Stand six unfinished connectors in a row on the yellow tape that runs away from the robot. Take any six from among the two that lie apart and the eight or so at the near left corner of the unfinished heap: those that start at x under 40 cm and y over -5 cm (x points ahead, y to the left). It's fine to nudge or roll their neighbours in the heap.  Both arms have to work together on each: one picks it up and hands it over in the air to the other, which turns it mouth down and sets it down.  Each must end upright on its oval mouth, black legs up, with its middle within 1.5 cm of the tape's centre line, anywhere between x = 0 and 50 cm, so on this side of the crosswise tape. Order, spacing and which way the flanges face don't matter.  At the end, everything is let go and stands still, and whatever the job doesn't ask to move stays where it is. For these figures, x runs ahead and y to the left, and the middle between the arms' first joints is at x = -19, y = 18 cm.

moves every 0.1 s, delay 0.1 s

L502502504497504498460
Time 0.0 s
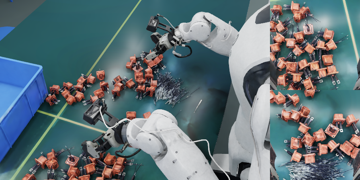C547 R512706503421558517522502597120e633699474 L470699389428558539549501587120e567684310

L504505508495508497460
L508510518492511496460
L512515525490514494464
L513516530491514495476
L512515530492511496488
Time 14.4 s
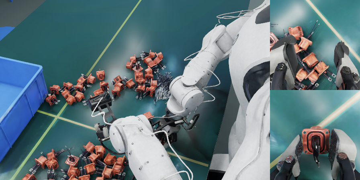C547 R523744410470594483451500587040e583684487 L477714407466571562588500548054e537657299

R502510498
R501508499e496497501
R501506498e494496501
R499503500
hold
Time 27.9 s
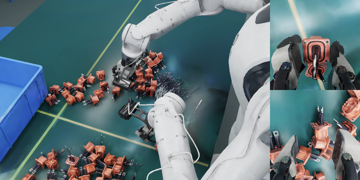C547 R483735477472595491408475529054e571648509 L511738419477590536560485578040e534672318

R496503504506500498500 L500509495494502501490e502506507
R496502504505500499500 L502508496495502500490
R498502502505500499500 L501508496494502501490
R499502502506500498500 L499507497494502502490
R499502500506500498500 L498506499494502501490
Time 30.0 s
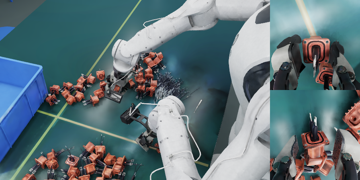C547 R478748479477597507408476530054e562653493 L511747415476594524566497575040e537677323

R501503500500501499470 L499503502
R501502500500501499470 L499502502e507506501
R501502500500500499481 L499500501501500500514e507506501
R502502499500500499483 L501501500500499499513
R502501499500500500483 L501501500500500500509
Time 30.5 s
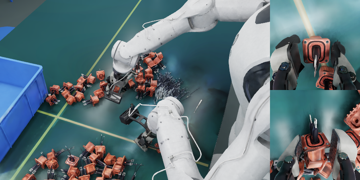C547 R478749479478597507408477530042e561654492 L510748416476594525566497575047e539679323

R501501499500500500483
hold
hold
hold
R501493500 L500488500
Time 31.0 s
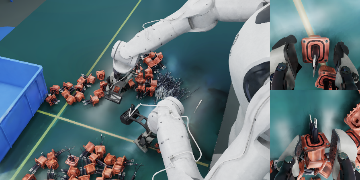C547 R478749479478597507408476530042e562654493 L510749416476594524566497575052e539679323

R501484500 L500477500
R500473498495500503490 L497465503504498498500
R499466495491501506490 L494460506508497495500
R504468491487502508490 L489463512513496493500
R508472484484501509490 L485468517515495492500
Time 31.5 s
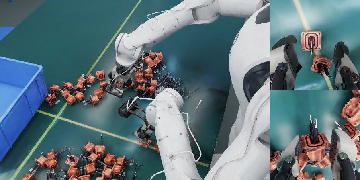C547 R480740477474597498409476533042e566651501 L510735418481593532563487576052e537677321

R513479479482501509490 L483478521516494491500
R515483476482501509490 L481484524516494491500
R519489474482501508490 L481490526515494490500
R519491475483501508490 L482491528515494490500e510515519
R512495486490501505490 L489496517509496494500e508511513
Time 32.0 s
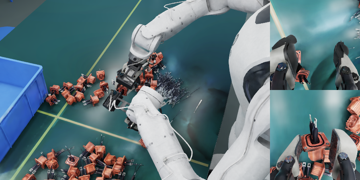C547 R487732465460586469413475543042e580651516 L502725431491583556552456573052e540680323

R510495487491501504490 L494497516508496495500
R508492485490501506490 L495496519510496494500
R511494485490501506490e520511507 L495496520510496494500
R507497492494500503490e513509504 L497499511505498496500
R505497493493500503490 L500500509505498496500
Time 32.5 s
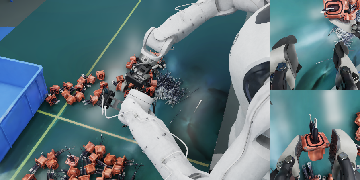C547 R493730458453576456416476548042e589654520 L498722439495573568543440568052e543684330

R504495492492501504490 L501499509507498495500
R505497494493501503490 L501499509507498496500
R504497494495501503490 L500500507505498496500
R503496495495501504490 L501500507505498496500
R503497496496500503490 L500500505503498498500
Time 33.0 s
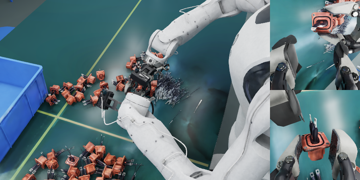C547 R496728454448568448418477552042e593657521 L498721444497566575536431562052e546686332

R502498497495501503490 L502500505505498497500
R501496496492501504490 L503499506508498495500
R502497497494501503490 L503501504506498495500
L501502502502498498500
R498498502
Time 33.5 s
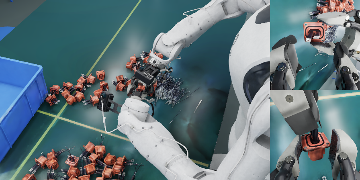C547 R497728452445560442419479555042e597659522 L499721446499559581530423557052e549688333

R498497501
R498498501
R498498501
hold
L500505505502499502500
L499510510503497504500
L501515515502497502500
L502516519
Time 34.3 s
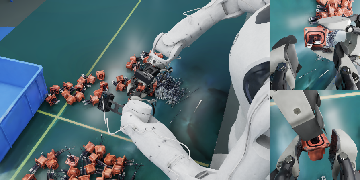C547 R497727452445560442419479555042e597659522 L498723449494556582531423555052e551689335

L501512516
L498508512
L498504507
L499502504
L499500502500500501472
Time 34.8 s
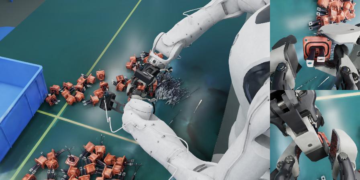C547 R497727452444559442419479555042e597659522 L499728455493556583530422555052e552690340

L499500501500500501472
L500500501500500500482
L500500500500500500484
L500500500500500500484
L500500500500500500484
R500500499500500500514
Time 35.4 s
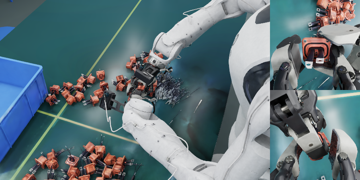C547 R497727452444559442419479555042e597659522 L499728455493556583531422555041e551690340

R500500500500500500513
R501500500500500500510
hold
hold
hold
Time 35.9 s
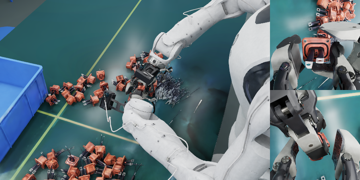C547 R497727452444559442419479555054e597658522 L499728455493556583531422555041e551690340

hold
R503498503499504499500 L498502499498501501490
R506495507498509497500 L497503498495501503490
R511494510497513495500 L497504496492502504490
R514493511496516494500 L499504495492504504490
R517496512496516494500 L499502492492504504490
R518499511496516494500 L500502488491503504490
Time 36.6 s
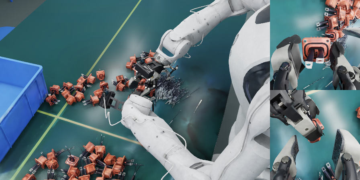C547 R500724457436561452432486572054e604657525 L497730454492564576537431562041e548689340

R517503511496517494461 L501501486491504505490
R517505509496516494461 L501500485491504505490
R517507508496516494474 L501499485491503505490
R516508508496517494493 L502499486491504504490
R516508507495516493500 L503499486491504504490
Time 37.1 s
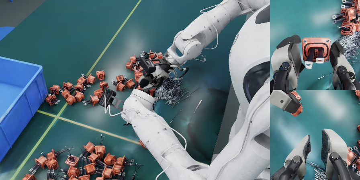C547 R507725464430565470458497591016e611657527 L497731446490575565545445570041e544686337

R515508507495516493500 L501499485491503505490
R514508509496517494500e510509497 L502499485491504505490
R515508508496516494500e510510496 L502499485491504504490
R516508507496517494500 L502499485491503504490
R516508507496517494500 L502499485491503505490
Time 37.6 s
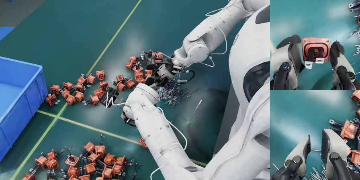C547 R514728470430571487489506599015e616660526 L497731439486584553553461575041e539682333

R515508506495516494500 L502500485491504505490
R514507507495516494500 L502500485491504504490
R513507507496517494500 L501502484491503504490
R513508506496516494500 L501504483491503504490
R511509505496516495500 L500511482490503504490
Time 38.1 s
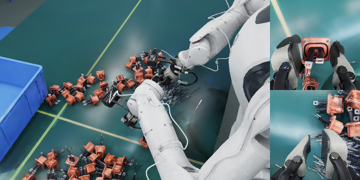C547 R521732475437578504521512597015e618665523 L498732431482590540559478577041e535679331

R508510506496515495500e529552461 L499515483491503504490
R507509501497511495500e529550459 L500512488494502502490
R509511503496512495500e525545456 L500511490495502502490
R507511502495511496500 L499511492495502502490
R504508500496509497500 L500512492495501501490
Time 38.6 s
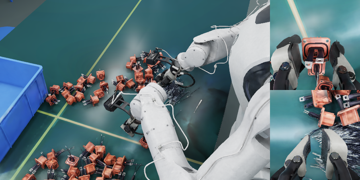C547 R523734478444582513541514590015e626682509 L497738425477593530563490577041e534677330

R502506500498507497500e504519473 L499510494496501501490
R501505499498506497500 L500507496497501501490
R501505499498506497500 L500507497497501501490
R501504500498506498500 L500507497497501501490
R501504498497506498500 L501507497497501501490
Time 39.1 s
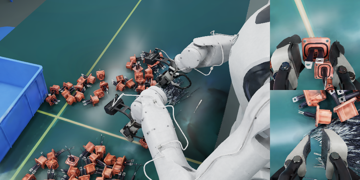C547 R523736479449584517552515584015e627691498 L496742422475594525565497576041e534677330

R501504499498505498500 L501506497497501501490
R501503499499503499500 L501503498
R502503499e501504492
R502503499
R501503498
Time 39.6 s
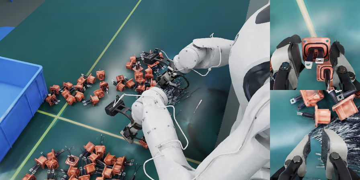C547 R523736479451585519557515580015e628694492 L496744421474594523565500576041e533677331

R501502499
hold
hold
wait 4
R497506501502500498500 L501501500500500499507
R493510502504500496500 L501501499
